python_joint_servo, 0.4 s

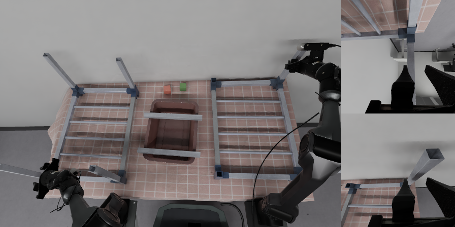R joints -23 115 -106 24 41 -32, 546 -457 234, 75 -2 -66, -3 -100 -1, 49. L joints 56 63 -23 93 22 71, 111 583 171, 16 85 -51, -98 18 0, 49. Camera 5 -2 941, 42 9 -90, 0 -100 -9
right.servo_j([-0.394, 2.008, -1.848, 0.421, 0.711, -0.553])
right.gripper.move(0.049)
left.servo_j([0.973, 1.095, -0.402, 1.629, 0.388, 1.245])
left.gripper.move(0.049)

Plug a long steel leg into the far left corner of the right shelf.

right.servo_j([-0.387, 1.853, -1.739, 0.423, 0.777, -0.587])
right.gripper.move(0.044)
left.gripper.move(0.050)
